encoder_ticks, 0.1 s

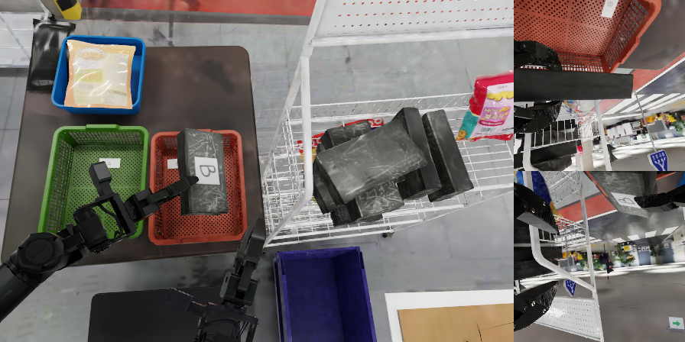R joints 49 -19 22 -130 69 44 -31, 296 -286 181, 95 -32 0, -3 -12 99, 80. L joints -11 15 -44 -88 91 19 13, 424 -137 45, 49 -76 -44, 0 -50 87, 48. Camera 171 -218 867, 32 -10 -94, -5 -99 9
2602,1833,2302,571,2830,2552,1690,80,1921,2219,1552,1050,3082,2269,2197,48

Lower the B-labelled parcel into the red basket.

2593,1845,2292,562,2832,2606,1706,80,1891,2204,1520,1121,3077,2254,2173,5
